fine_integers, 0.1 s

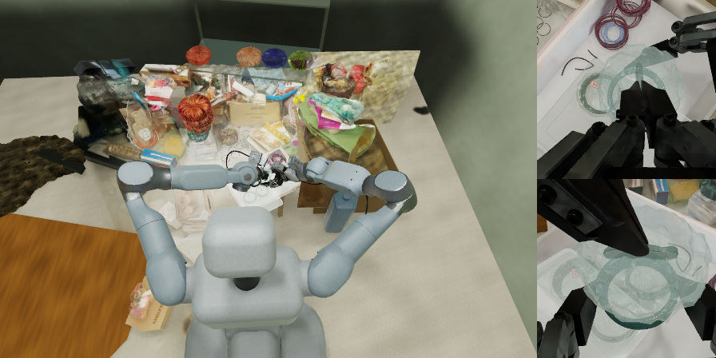R 523 -67 420, 27 74 -62, 94 -34 0, 63. L 520 -68 474, 52 -25 -82, -42 -91 0, 3. Camera -195 -47 1625, 51 -3 -86, -6 -100 0
52304,-6702,42038,-20016,-14063,-9722,6276,52044,-6813,47431,28076,-6239,8806,261

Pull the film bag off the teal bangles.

53068,-7786,42066,-20499,-13571,-9971,5044,51998,-6786,47417,28089,-6229,8768,0
